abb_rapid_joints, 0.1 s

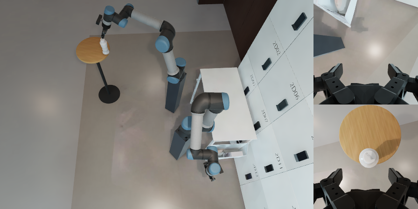R joints -261 -73 65 -102 -86 -12, 685 -495 424, 34 -9 -94, -25 -97 0, 85. L joints -43 -90 132 -127 -86 248, -119 693 75, -7 -8 -99, -30 95 -5, 85. Camera 336 950 1824, -4 -45 -89, -100 7 2
T_ROB_R: MoveAbsJ [-260.8,-72.5,65.1,-102.1,-85.6,-11.7], vmax, fine, tool0;
T_ROB_R: g_MoveTo 85.0;
T_ROB_L: MoveAbsJ [-42.9,-90.4,132.0,-126.6,-86.3,247.7], vmax, fine, tool0;
T_ROB_L: g_MoveTo 85.0;

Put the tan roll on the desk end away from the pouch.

T_ROB_L: MoveAbsJ [-26.0,-86.5,133.6,-131.0,-86.1,272.3], vmax, fine, tool0;
